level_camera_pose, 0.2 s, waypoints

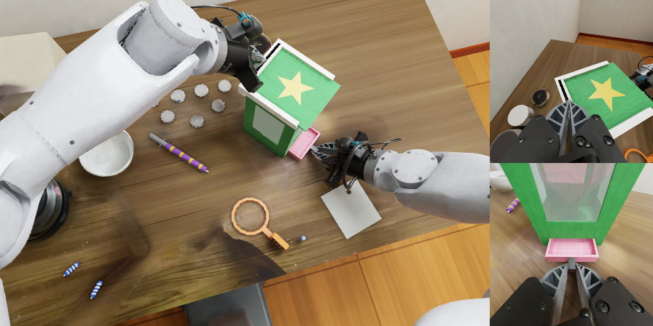R 198 854 280, -60 66 45, 60 0 80, 10. L 53 644 383, 58 74 35, 51 1 -86, 0. Camera 870, 4 96 28, 100 -4 0
R550713320440566545560500580010 L513661346558574535551501414000

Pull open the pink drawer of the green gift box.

R552714318440567544560501580000 L513662345557574535551500414000
